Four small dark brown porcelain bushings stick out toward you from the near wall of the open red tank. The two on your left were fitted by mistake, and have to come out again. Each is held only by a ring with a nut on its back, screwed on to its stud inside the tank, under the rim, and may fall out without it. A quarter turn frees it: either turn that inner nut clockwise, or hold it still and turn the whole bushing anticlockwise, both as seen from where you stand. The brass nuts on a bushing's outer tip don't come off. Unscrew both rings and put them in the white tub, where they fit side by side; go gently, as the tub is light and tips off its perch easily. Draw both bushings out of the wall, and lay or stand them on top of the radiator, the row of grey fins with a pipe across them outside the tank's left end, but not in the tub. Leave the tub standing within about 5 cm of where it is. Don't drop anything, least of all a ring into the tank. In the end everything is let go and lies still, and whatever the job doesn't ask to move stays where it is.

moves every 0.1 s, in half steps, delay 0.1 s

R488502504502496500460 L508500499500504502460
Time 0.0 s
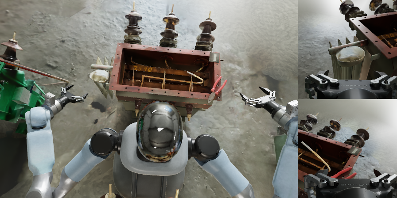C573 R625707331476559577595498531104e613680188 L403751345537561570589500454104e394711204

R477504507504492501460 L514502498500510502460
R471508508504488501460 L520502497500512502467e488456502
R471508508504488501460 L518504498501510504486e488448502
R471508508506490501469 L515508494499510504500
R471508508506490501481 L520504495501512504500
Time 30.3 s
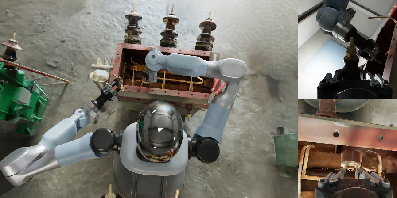C573 R498771366485599508401485499024e593675336 L463738353571489569540587472041e373693236

R499480520 L487500526490500499490
R499480520506500499490 L487498526492500497490
R501484520 L490500519494500497490
R499484520506496501490 L490502519492500497490e500508500
R499486520508494503490 L489500524492500497490e500508500
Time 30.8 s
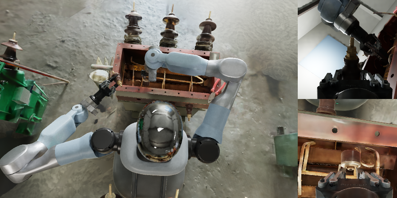C573 R497768367485598509401485498024e592674336 L460738359571493570542584465041e372693238

R497484523511494505490 L486494528494500497490
R498484518511492505490 L486496528492500497490
R498484518511490505490 L487498526492500497490
R498484518510492503490 L487498526492500497490
R498484516508494503490 L489500520492502499490
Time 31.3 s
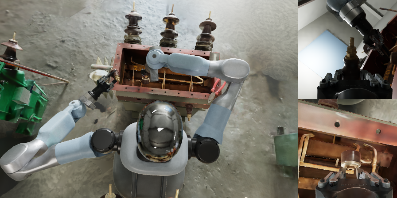C573 R497767370481597514402482489024e594674335 L457737366570497571546579459041e372694240

R496486517508492503490 L489500520492502499490
R498486518508492503490 L487500524492500497490
R496486519511492505490 L487500526492500497490
R496486519511492505490 L485502526492502497490
R496488517508492503490 L485502526490502497490
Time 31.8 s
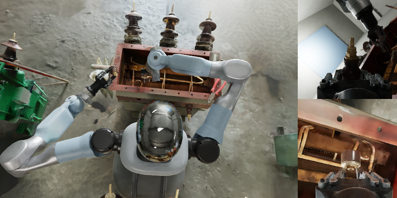C573 R495765372477596518404481481024e596673334 L454737372570500571547574453041e371694243

R496488517508492503490 L484500528490502497490
R498490516508494503490 L489498520494500499490
R498490514508494503490 L489500520494500497490e499512508
R494492515509492505490 L487502522491502495490e498512512
R494492517509490505490 L484498530492502497490
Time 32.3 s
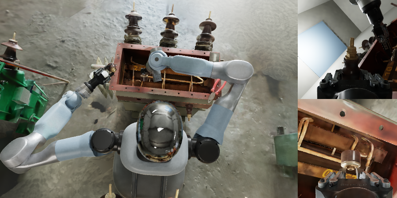C573 R494763374473594522406479473024e598674334 L451738377571504570549569446041e370695246

R496492517508490503490 L484500530490502497490
R494490515508490503490 L484496528491502495490
R494490515509490505490 L484498528491502495490
R498492512506496503490 L489498520
R498494514506496503490 L489496520494500499490
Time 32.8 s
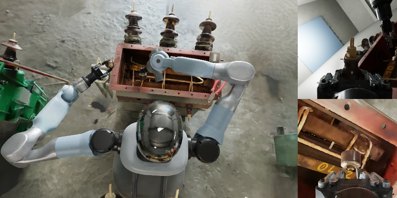C573 R492762376468591525410478463024e599675333 L448739383572508569551561440041e369696251

R494492515508492503490 L487498524492502497490
R494492515508490503490e505492495 L484496528491502495490
R494490515508490503490e505488495 L482498529489502495490
R498492518510490503490 L482498529489502495490
R498492518508490503490 L486496528492502497490
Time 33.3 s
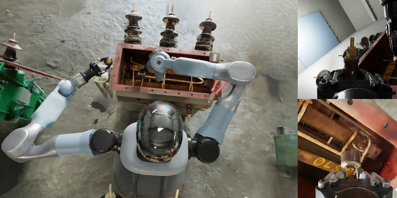C573 R489761377463589527414478454024e600675332 L445740389574512567552553433041e369696256

R498492516506490503490 L486498528492502497490
R494492517508490503490e503488496 L484500528489504495490
R494490519510490503490e501482494 L482500529489504495490
R497490521510490503490 L480500531489502495490
R496490519508490503490 L482498531489502495490
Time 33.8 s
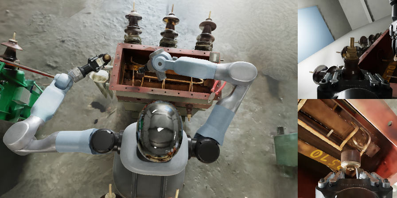C573 R487760379458586528420478444024e601674332 L442741395576516563552544426041e368696264

R498494516506492503490 L485498524493502495490
R496492517506492503490e497478494 L485498524493502495490
R494490517508490503490e495470495 L485504524489504495490
R497486525512488500490 L483506526487504496490
R497488521510488503490 L482502531487504494490
